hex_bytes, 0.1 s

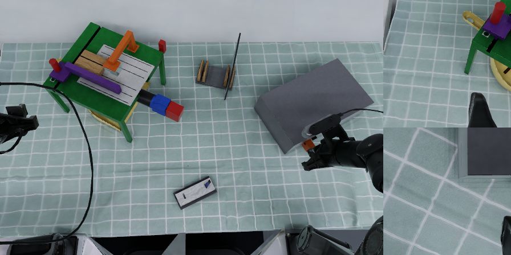R 342 763 237, -16 94 30, 88 0 47, 0. L -332 540 244, -12 70 70, 99 2 15, 44. Camera 847, 3 93 37, 100 -3 0

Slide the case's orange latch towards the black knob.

7F880D89A800800800FFF8008008008008008008ED
